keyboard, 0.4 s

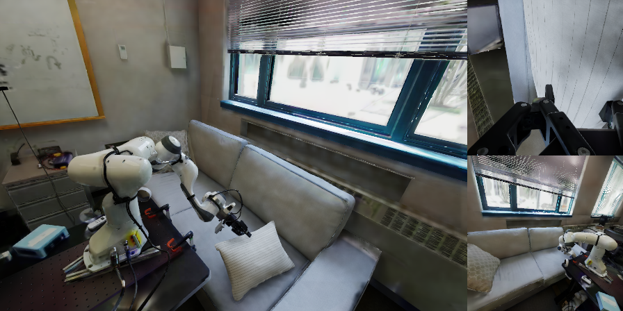R 125 898 772, 77 48 -43, -31 86 41, 48. Camera 1043, 2 44 90, 100 -5 0

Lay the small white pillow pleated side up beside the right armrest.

> z40
